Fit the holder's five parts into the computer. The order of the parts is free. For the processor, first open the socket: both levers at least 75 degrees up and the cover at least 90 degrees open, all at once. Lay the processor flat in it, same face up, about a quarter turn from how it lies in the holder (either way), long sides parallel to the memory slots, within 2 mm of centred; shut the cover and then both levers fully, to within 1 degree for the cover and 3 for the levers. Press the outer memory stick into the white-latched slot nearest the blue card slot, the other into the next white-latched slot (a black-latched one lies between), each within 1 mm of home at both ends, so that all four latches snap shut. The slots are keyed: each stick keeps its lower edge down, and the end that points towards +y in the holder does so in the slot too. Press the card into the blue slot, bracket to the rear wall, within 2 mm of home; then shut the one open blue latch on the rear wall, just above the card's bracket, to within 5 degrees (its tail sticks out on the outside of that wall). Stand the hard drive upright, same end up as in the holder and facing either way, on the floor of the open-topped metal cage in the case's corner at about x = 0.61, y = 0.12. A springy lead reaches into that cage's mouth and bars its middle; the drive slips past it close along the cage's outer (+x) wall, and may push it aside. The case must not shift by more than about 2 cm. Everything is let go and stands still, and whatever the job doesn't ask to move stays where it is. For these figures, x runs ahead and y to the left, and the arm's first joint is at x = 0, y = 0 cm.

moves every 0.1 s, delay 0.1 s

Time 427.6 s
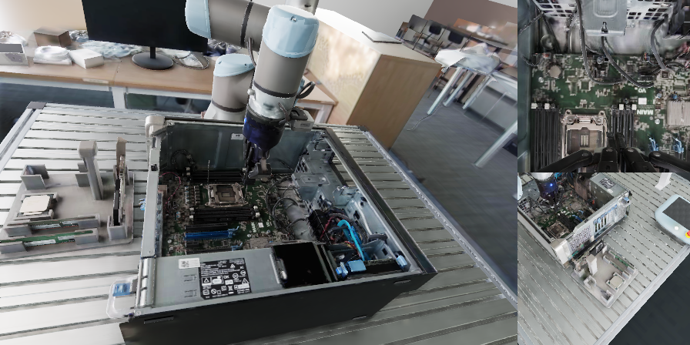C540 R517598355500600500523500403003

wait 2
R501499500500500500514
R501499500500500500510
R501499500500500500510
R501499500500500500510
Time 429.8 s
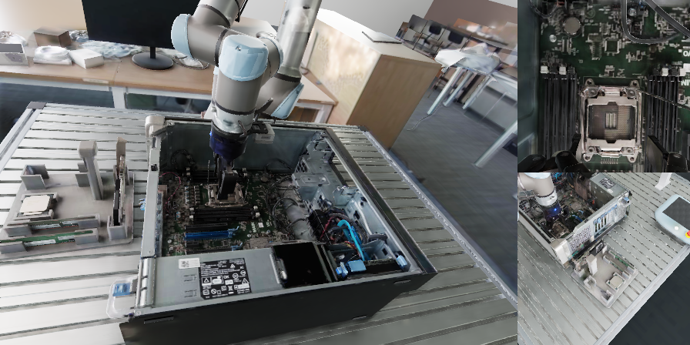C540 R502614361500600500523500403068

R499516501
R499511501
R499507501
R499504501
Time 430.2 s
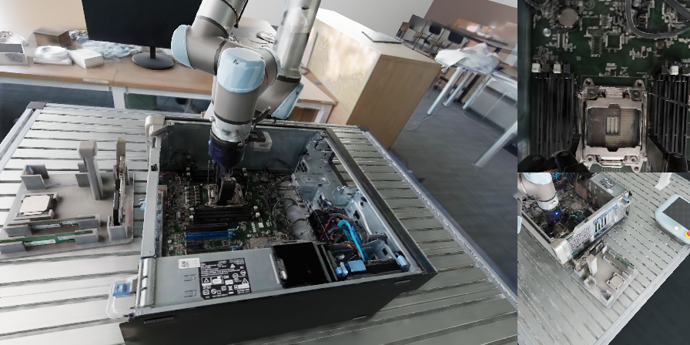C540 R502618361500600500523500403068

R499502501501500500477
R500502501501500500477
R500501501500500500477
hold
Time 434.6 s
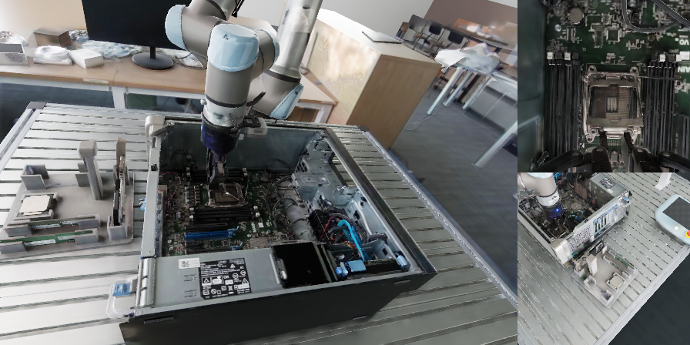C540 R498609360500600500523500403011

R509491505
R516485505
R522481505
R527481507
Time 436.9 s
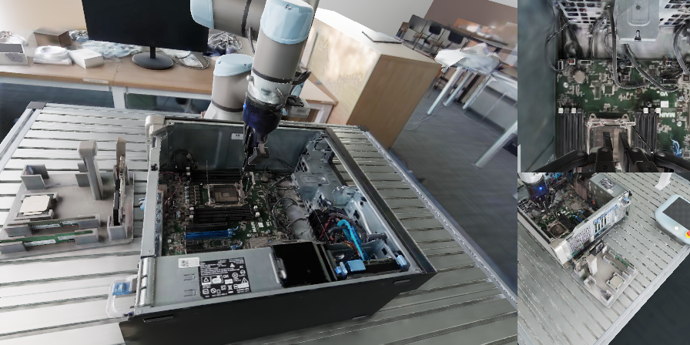C540 R516592365500600500519500402010

R480426495500531500540
R465435491500535500540
R440452484500536500540
R419465478500537501540
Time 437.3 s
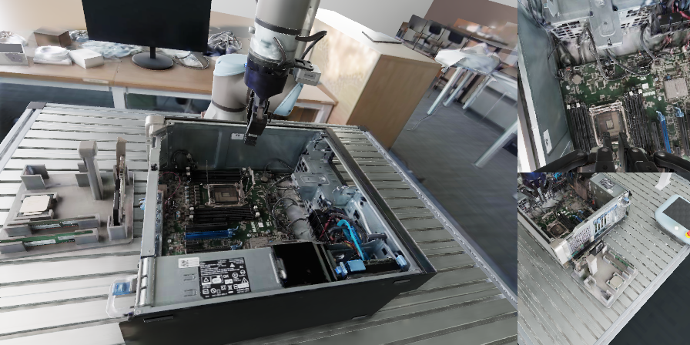C540 R510574363500600501493501400023

R404478474500538501535
R395488471500538501521
R391494471500538500508
R389497470499539500508
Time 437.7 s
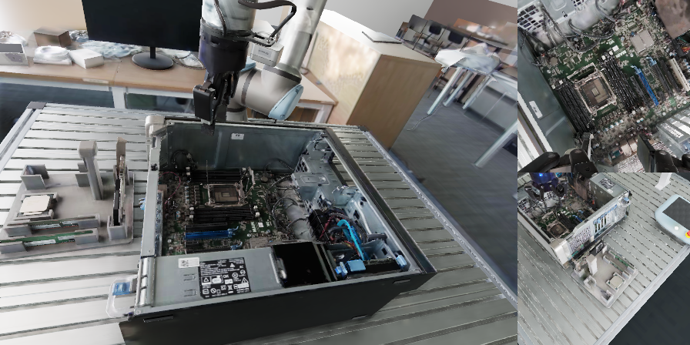C540 R488569357500600501462500407056

R388499470499539500500
R387500470499539500500
R387500470500539500500
R387500470500539500500
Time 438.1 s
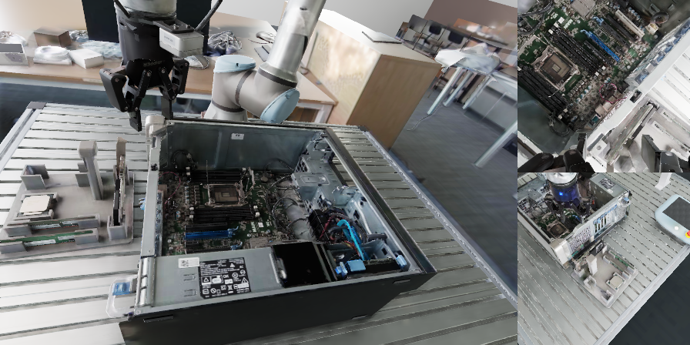C540 R465569351500600500438500422058

R389503471500538500500
R391505472500538500500
R402516474500537501500
R411525477500537501500
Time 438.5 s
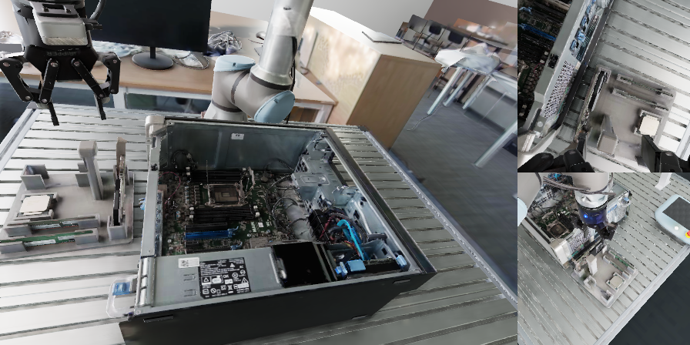C540 R435569343500600500414500449058

R428542481500528500500
R441555485500519500500
R458571490500511500500
R472582493500505500500
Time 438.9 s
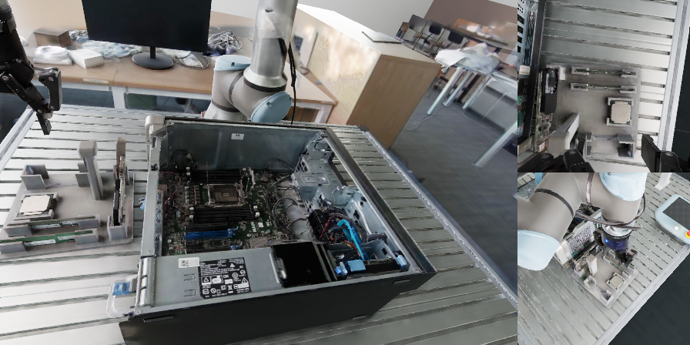C540 R420578339500600500405500468058

R484576497
R491566499
R496545501
R498528501
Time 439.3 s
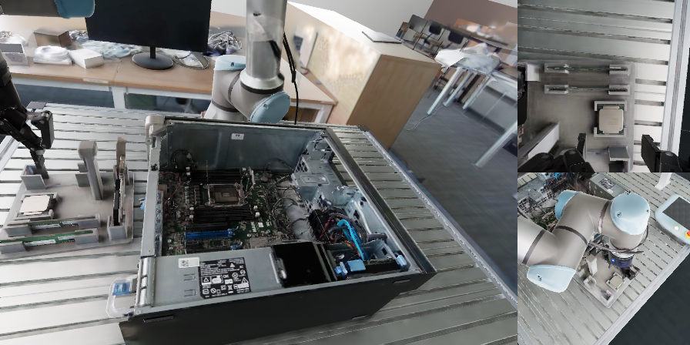C540 R415597337500600500404500471058

R499516501
R499509501
R499505501
R499503501
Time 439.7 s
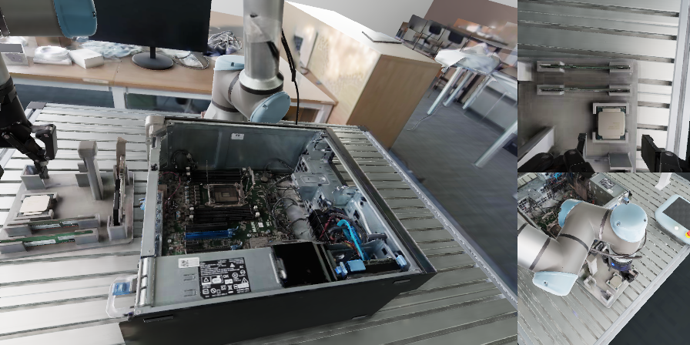C540 R415600337500600500404500471058

R499502501
R499502501
hold
hold
hold
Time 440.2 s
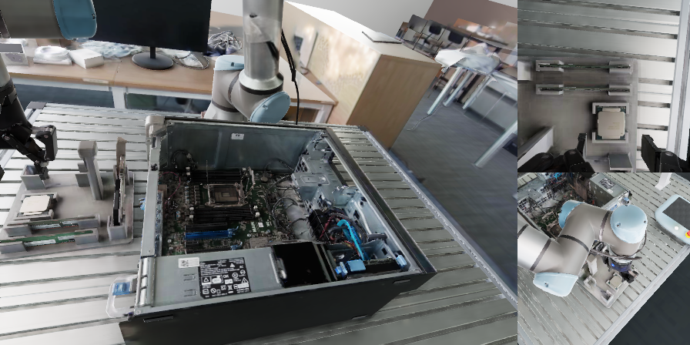C540 R414601338500600500404500471058

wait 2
R500508500
R500516500
R499531500
R499544500500498500500
R499548500
R499547500
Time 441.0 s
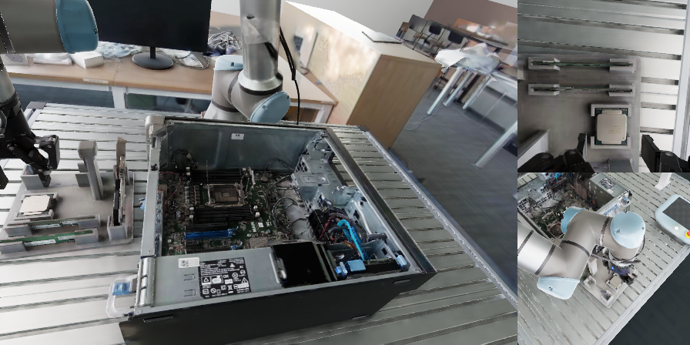C540 R414609338500600500405500470058

R500540500
R500533500
R500523500
R500514500
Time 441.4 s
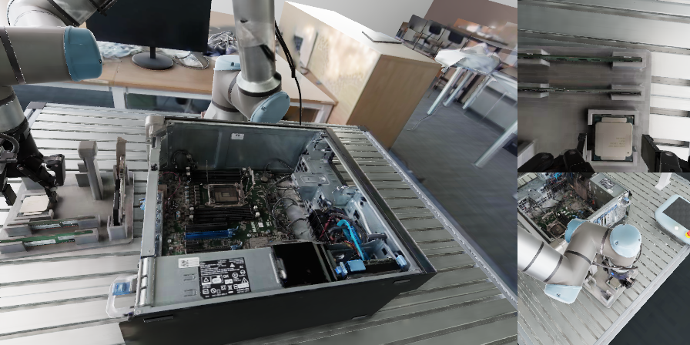C540 R414618338500600500405500469058

R500508500500500500467
R500504500500500500467
R500502500500500500467
hold
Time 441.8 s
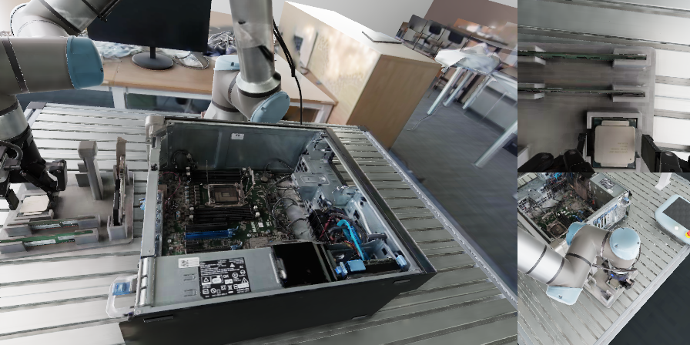C540 R414620338500600501405500469045

R500500500500500500480
R500500500500500500482
R500500500500500500483
R500492500500500500483
R500483500
R501468500
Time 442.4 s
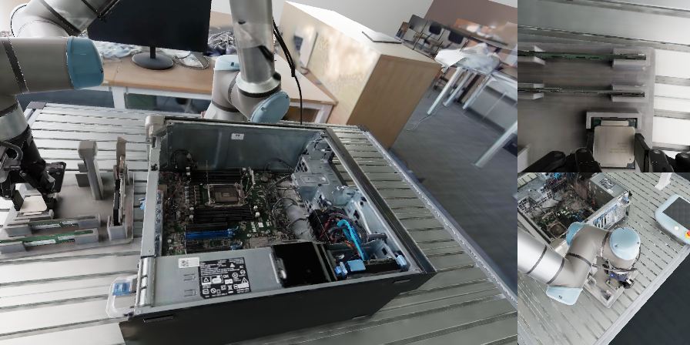C540 R414620338500600501405500469042

R500453499
R499434499499492500490
R500420499499484500490
R501408499499475500490
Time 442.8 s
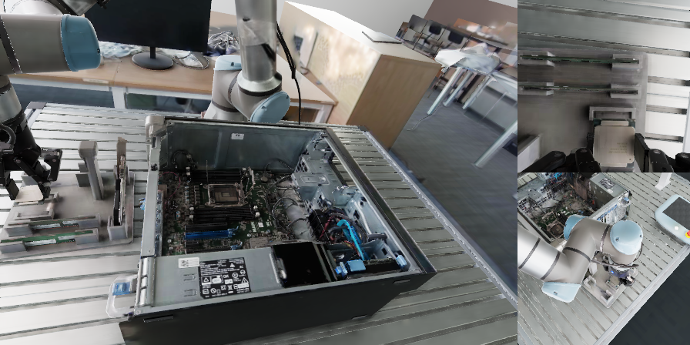C540 R414608338500600501406500466042

R502400500499470500490
R511403503500467501490
R519408505500466501490
R536423510500465501490
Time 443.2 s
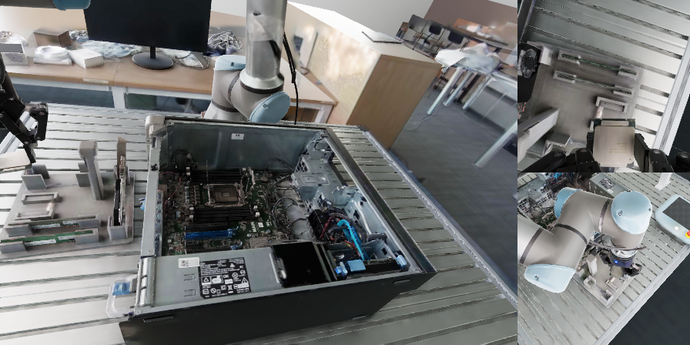C540 R415586338500600500417500444042

R551436514500464500490
R569454519500464500490
R584468524500464500490
R596481528500464500490
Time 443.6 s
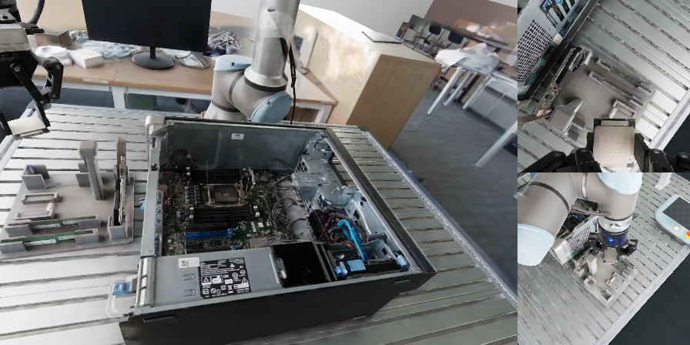C540 R428571341500600500437500422042

R603489530499464500490
R607494531499464500490
R608497532499464500490
R609499532500464500490
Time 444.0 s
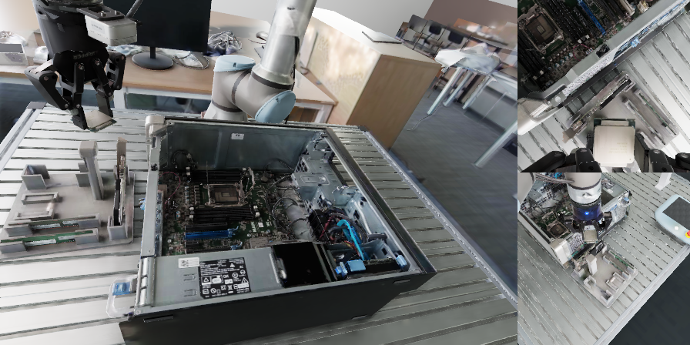C540 R452569348500600500463500407042

R610500532500464500490
R608502532500465500490
R606503532500465500490
R597513530500465500490
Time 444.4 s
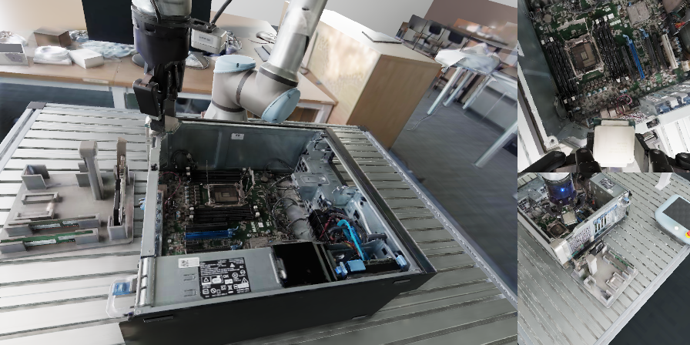C540 R479569355500600500492500400042

R588521528500465500490
R572537523500473500490
R559550518500481500490
R542569513500489500490
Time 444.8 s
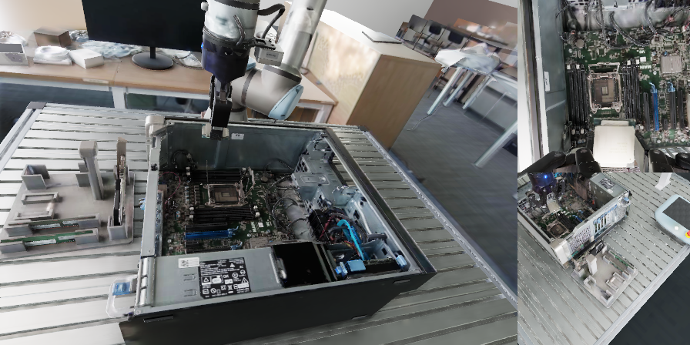C540 R499575361500600500518500402042

R529583509500495500490
R517592506
R510596504
R506582503
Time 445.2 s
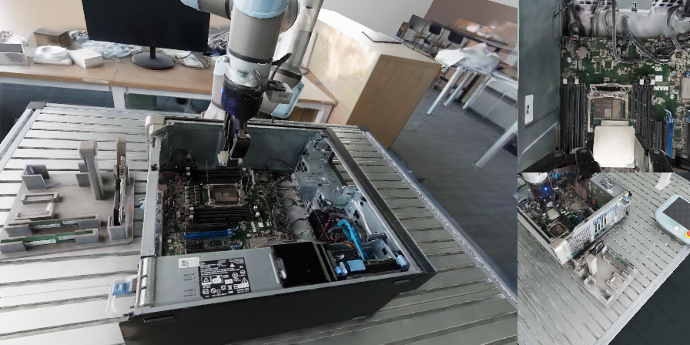C540 R505596362500600500523500403042

R503566503
R502546502
R501531502
R501519501
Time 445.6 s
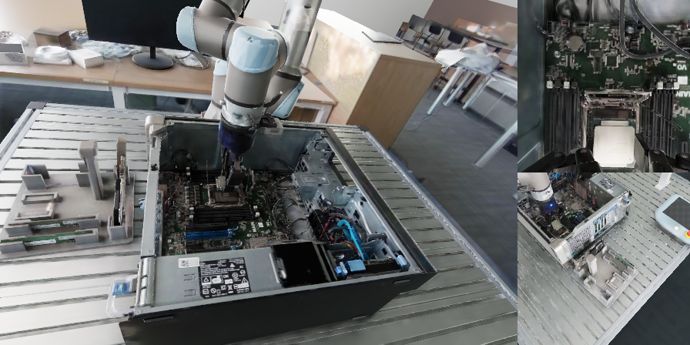C540 R506611363500600500523500403042

R501511500
R501505500
R501502500
hold
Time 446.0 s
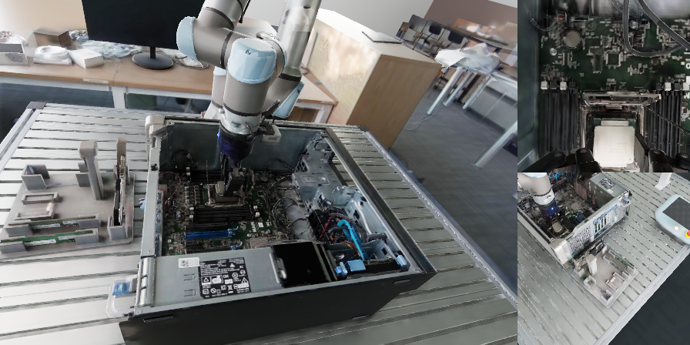C540 R506614363500600500523500403042

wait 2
R501501500
R500502500
R500503500
R500504500
R500504500499499500490
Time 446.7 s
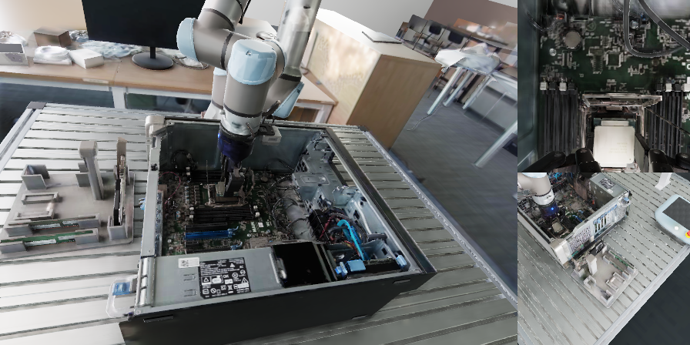C540 R506614363500600500523500403042

R500504499
R500504499
R500504499
R500504500
